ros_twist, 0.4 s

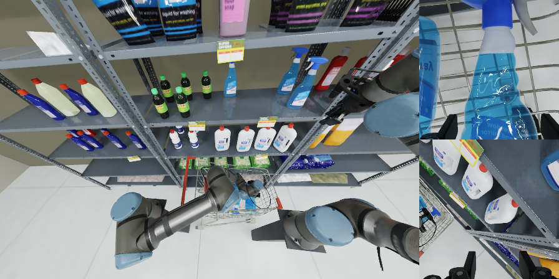R 372 -463 114, 43 -1 -90, 71 -61 35, 50. L 268 -284 -762, 0 1 -100, -6 -100 -1, 88. Camera -81 -12 479, 65 11 -75, 9 -99 -7

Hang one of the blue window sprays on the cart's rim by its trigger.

right_twist: {linear: {x: 0.000, y: 0.000, z: 0.000}, angular: {x: -0.31, y: 0.01, z: 0.65}}
right_gripper: {position: 0.050}
left_twist: {linear: {x: 0.000, y: 0.000, z: -0.018}, angular: {x: 0.00, y: 0.00, z: 0.00}}
left_gripper: {position: 0.088}
